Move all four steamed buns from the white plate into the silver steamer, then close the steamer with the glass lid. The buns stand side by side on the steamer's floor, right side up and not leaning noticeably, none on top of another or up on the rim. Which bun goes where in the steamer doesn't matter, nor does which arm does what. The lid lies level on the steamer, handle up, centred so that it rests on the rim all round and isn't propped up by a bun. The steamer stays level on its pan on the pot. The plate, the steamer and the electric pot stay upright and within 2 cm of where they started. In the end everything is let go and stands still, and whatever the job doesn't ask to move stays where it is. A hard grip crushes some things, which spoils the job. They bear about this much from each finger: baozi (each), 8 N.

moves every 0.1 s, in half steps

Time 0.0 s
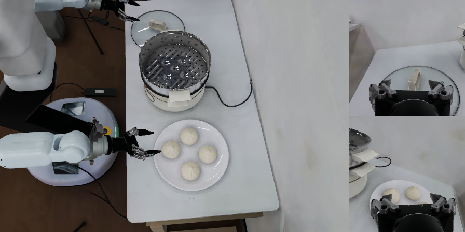C563 R486752352588541523536473411090e331716325 L456769529591541508503511401090e301725501

R504516502501502508500
R506534504501504516500
R511542509502504528500
R515550511503506538500
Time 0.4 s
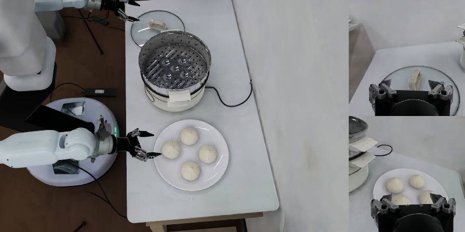C563 R486762353580556521537481409090e338716322 L456769529591541508503511401090e301725501

R521540514501506538500
R521538512501506538500e621404392
R519542508501506540500
R513556491494504548500e676326386
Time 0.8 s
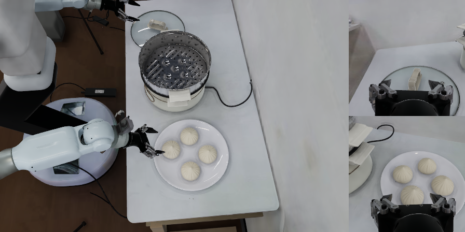C563 R488772359562575522535498406090e359703309 L456769529591541508503511401090e301725501

R514550481491504539500e650366436
R521538470490506529500e617408473
R520512476493502511500
R517494489
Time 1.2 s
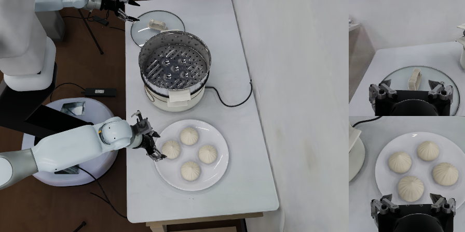C563 R490779356549586517533500406090e379687302 L456769529591541508503511401090e301725501

R504496496
hold
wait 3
R510516505
R517532507
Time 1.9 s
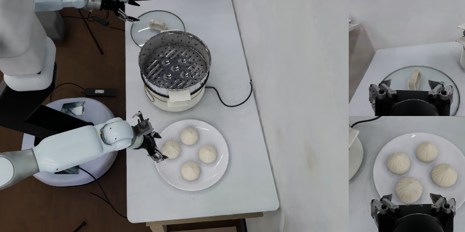C563 R491781356549586517534499406090e380688303 L456769529591541508503511401090e301725501

R523546514
R527552516e537520519
R525546516e539508517
R523536508
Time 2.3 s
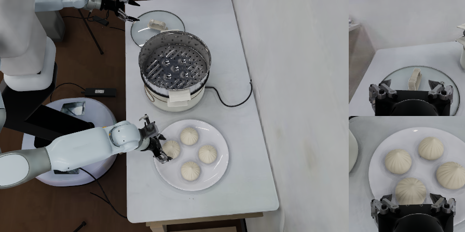C563 R496790358549586517534500406090e386692306 L456769529591541508503511401090e301725501

R519524508
R511520509
R505508506500500500480e518488499
R502502502500500500480e516478495
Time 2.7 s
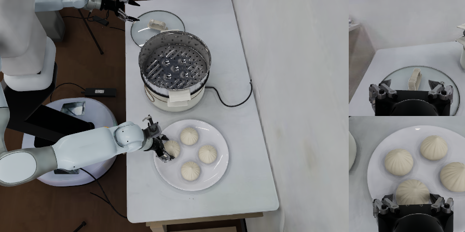C563 R498794360549586518533500406080e389693308 L456769529591541508503511401090e301725501

R502496494498500500486
R502498496
hold
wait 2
R500498500500500500495
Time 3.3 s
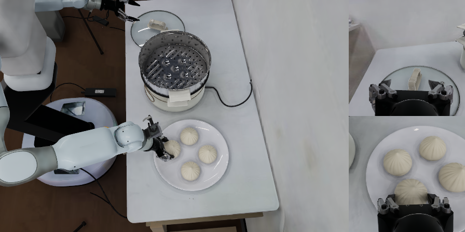C563 R498793359549586517533500406071e390691307 L456769529591541508503511401090e301725501

R500496500500500500495
R500482500
R502468498e505470488
R504434500e504454480
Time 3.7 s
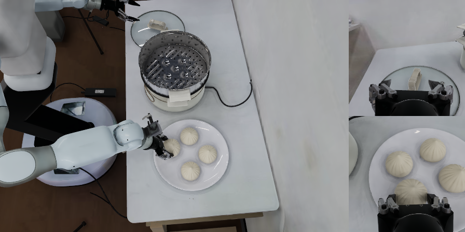C563 R497789360548586517533500406069e390688306 L456769529591541508503511401090e301725501

R504406500
R508406505
R508418505
R504456502
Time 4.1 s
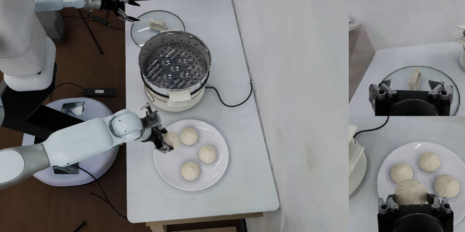C563 R498773361548586517533500406069e389682303 L456769529591541508503511401090e301725501

R506482500e502484496
Re504488498
R502496498
hold
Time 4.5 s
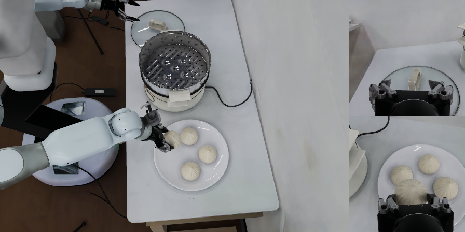C563 R498772361549586517533500406069e390680302 L456769529591541508503511401090e301725501

hold
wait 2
R502480506
R503460514
R512426531500496498500
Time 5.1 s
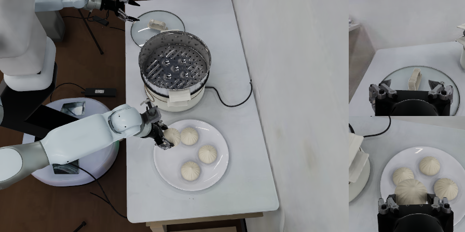C563 R497768363548586517533500406069e391676302 L456769529591541508503511401090e301725501

R515408539500494498500
R528388554500494496500
R531382567498492496500
R535388589498490494500
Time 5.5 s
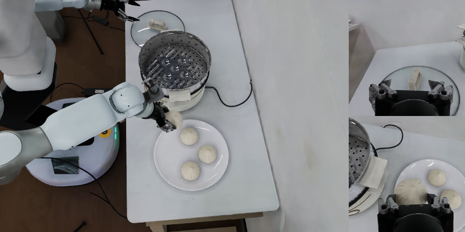C563 R500749375546586519537501407069e400661304 L456769529591541508503511401090e301725501

R538398601498488494500
R534426619500488496500e582442551
R536444625498488498500
R535468631498488498500
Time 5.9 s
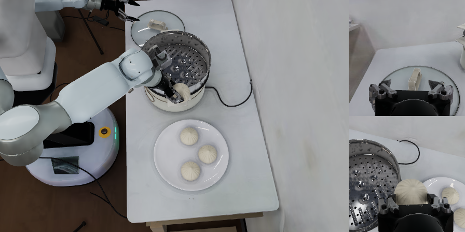C563 R507736397546586522543500410069e415651314 L456769529591541508503511401090e301725501

R535482635500488498500
R531494637500488500500
R533498639500490500500e582474603
R531500639500492500500e577472611
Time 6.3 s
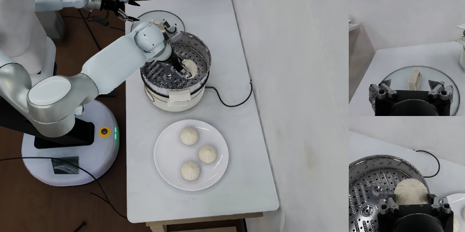C563 R513735423545586525548501412069e431649331 L456769529591541508503511401090e301725501

R531498637498490498500
R528514625498494498500
R523534616
R513558585e535510587
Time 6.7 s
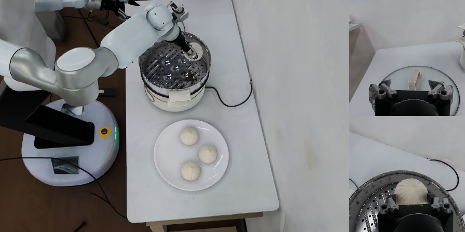C563 R519739445545585526550500413069e442649351 L456769529591541508503511401090e301725501

R507574559e525514568
R502576522
R497572510
R498560502
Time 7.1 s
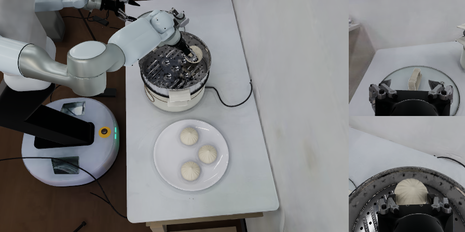C563 R520753450545585526550500414069e445653359 L456769529591541508503511401090e301725501

R496550502
R498534502e505500516
R498526502e503494516
R502510500498498500520
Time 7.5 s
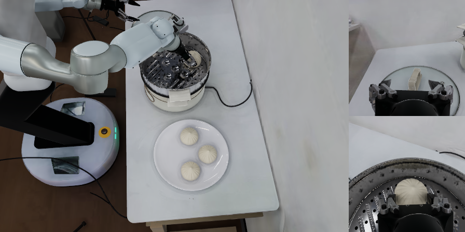C563 R520759450545586526550500414072e445655361 L456769529591541508503511401090e301725501

R502502502500498500520
R502498502500500500515
hold
hold
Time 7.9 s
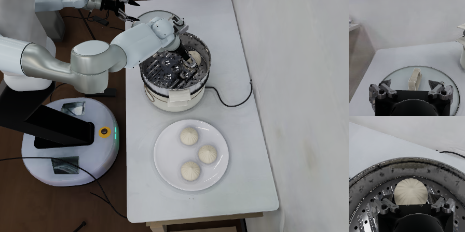C563 R520759450544586526550500414089e445654361 L456769529591541508503511401090e301725501

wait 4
R500484500
R500470500
R502438500
R502416498
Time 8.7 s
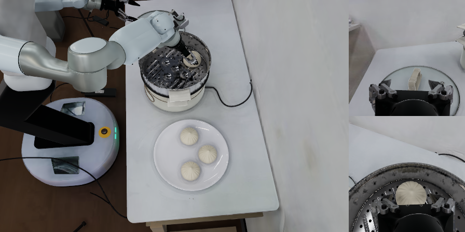C563 R519751450544586525551500414089e445650360 L456769529591541508503511401090e301725501

R504408476
R500416450
R498444405e464444423
R496464377e454452406
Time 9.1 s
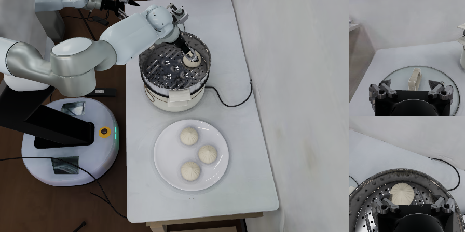C563 R518738439544586527551500414089e440641349 L456769529591541508503511401090e301725501

R494486355500506498500
R490494355500508498500
R486500354500508500500
R488500355502508502500
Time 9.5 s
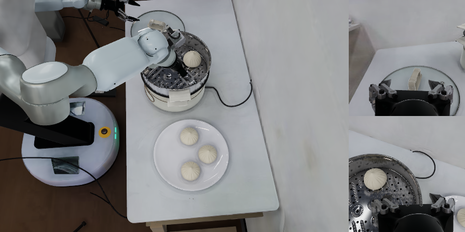C563 R516736411545586525549499413089e428638330 L456769529591541508503511401090e301725501

R488504355502510502500
R488508355500510500500e430494428
R487520361500510500500e433498436
R489530361500510500500
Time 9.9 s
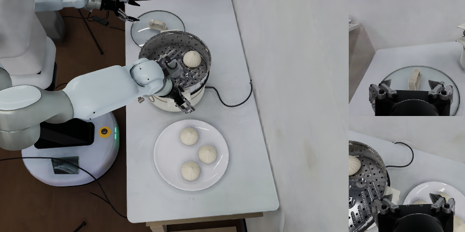C563 R514739384547586522544499410089e415638316 L456769529591541508503511401090e301725501

R487548366502510500500
R487560368502512500500
R484576376500512502500
R484586382500510502500
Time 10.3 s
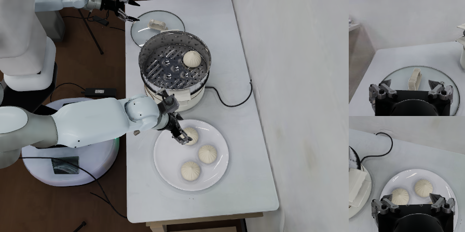C563 R512751360549585520539500408089e407644308 L456769529591541508503511401090e301725501

R483598392500508502500
R482606396500508502500
R481602410500508504500
R483596418498506504500
